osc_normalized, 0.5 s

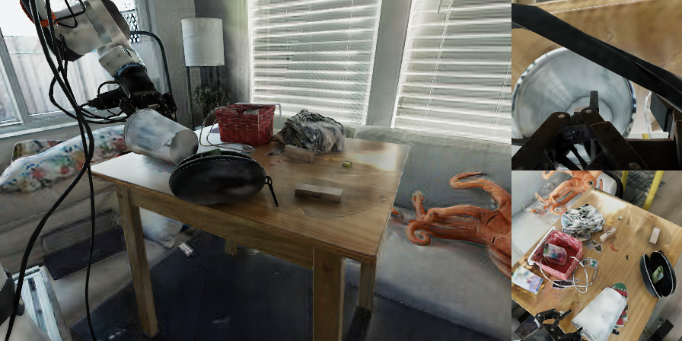R 409 241 57, 8 -69 -72, 99 12 0, 54. Camera 97 -441 231, 62 68 -38, 73 -68 -2

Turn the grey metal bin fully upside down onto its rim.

[0.001, -0.001, -0.001, -0.001, -0.001, 0.006, -1.00]
